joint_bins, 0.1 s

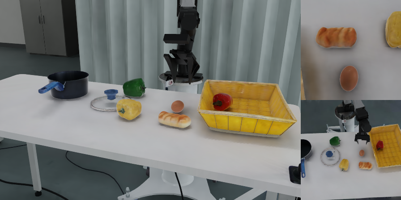R joints 12 116 100 -40 10 21, 481 87 111, 57 -6 -82, -19 -98 -6, 61. Camera 1599 301 441, -90 -27 -34, -29 96 0

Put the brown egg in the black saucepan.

127 134 128 132 128 130 210
